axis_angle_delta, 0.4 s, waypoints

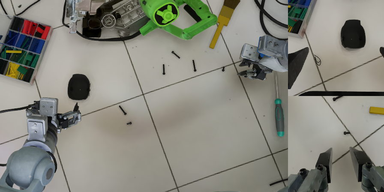R 370 -402 92, 21 31 -93, 83 -56 0, 28. L 444 131 132, 62 -26 -74, -39 -92 0, 101. Camera 119 -9 1330, 21 -7 -97, -33 -94 0

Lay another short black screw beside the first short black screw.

right position: -0.3 2.5 -0.9; rotation: 0.69 0.00 0.72 2.4; gripper: 2.9
left position: -0.3 -0.2 0.0; rotation: -0.47 0.59 -0.65 0.3; gripper: 10.1
